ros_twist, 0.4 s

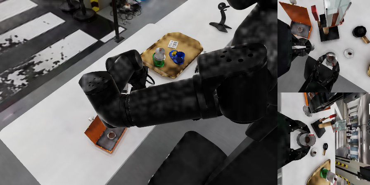R 322 -2 55, 86 -2 -50, -2 -100 0, 56. L 327 126 98, -1 0 -100, -87 -49 1, 7. Camera 5 535 918, 38 -48 -79, -78 -62 0

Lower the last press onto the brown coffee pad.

right_twist: {linear: {x: 0.000, y: 0.000, z: 0.000}, angular: {x: 0.00, y: 0.00, z: 0.00}}
right_gripper: {position: 0.015}
left_twist: {linear: {x: 0.025, y: -0.108, z: 0.067}, angular: {x: -0.01, y: 0.01, z: -1.41}}
left_gripper: {position: 0.000}
